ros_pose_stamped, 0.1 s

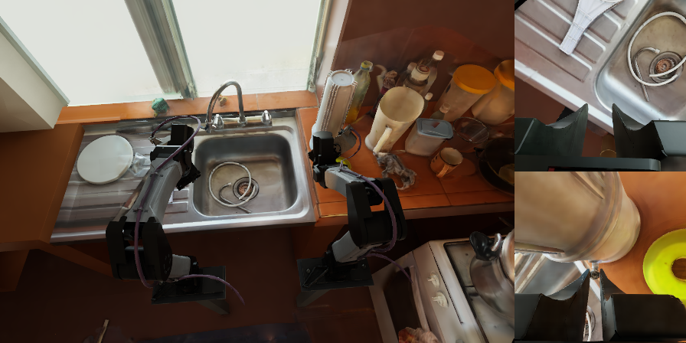R 404 -242 258, 79 -34 -51, -59 -65 -48, 12. L 289 229 303, 37 27 -89, 57 -82 -1, 30. Camera -162 12 1085, 52 -2 -86, -8 -100 -2
right_pose: {position: {x: 0.4043, y: -0.2416, z: 0.2580}, orientation: {x: -0.765, y: 0.413, z: -0.492, w: 0.047}}
right_gripper: {position: 0.0120}
left_pose: {position: {x: 0.2895, y: 0.2286, z: 0.3031}, orientation: {x: -0.929, y: -0.287, z: -0.223, w: 0.075}}
left_gripper: {position: 0.0304}

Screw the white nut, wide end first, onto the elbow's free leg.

right_pose: {position: {x: 0.4065, y: -0.2412, z: 0.2599}, orientation: {x: -0.738, y: 0.488, z: -0.465, w: 0.029}}
right_gripper: {position: 0.0000}
left_pose: {position: {x: 0.2895, y: 0.2286, z: 0.3030}, orientation: {x: -0.929, y: -0.287, z: -0.223, w: 0.074}}
left_gripper: {position: 0.0314}
